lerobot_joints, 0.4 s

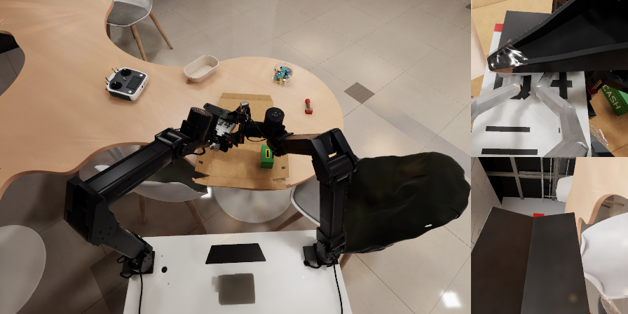R joints 23 116 66 51 -56 90, 406 30 192, 17 99 0, -3 1 -100, 86. L joints -39 87 71 -24 -5 -3, 372 45 194, 63 -38 -68, -51 -86 0, 70. Camera -145 12 875, 53 -3 -85, -5 -100 1
{"right_j1.pos": 23.5, "right_j2.pos": 115.9, "right_j3.pos": 65.5, "right_j4.pos": 51.4, "right_j5.pos": -56.0, "right_j6.pos": 90.2, "right_grip.pos": 98, "left_j1.pos": -38.8, "left_j2.pos": 87.4, "left_j3.pos": 71.0, "left_j4.pos": -23.6, "left_j5.pos": -5.3, "left_j6.pos": -3.1, "left_grip.pos": 79}

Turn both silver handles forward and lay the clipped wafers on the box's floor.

{"right_j1.pos": 23.6, "right_j2.pos": 115.9, "right_j3.pos": 66.1, "right_j4.pos": 51.1, "right_j5.pos": -59.7, "right_j6.pos": 90.0, "right_grip.pos": 92, "left_j1.pos": -38.8, "left_j2.pos": 87.4, "left_j3.pos": 71.0, "left_j4.pos": -23.5, "left_j5.pos": -5.4, "left_j6.pos": -3.1, "left_grip.pos": 67}
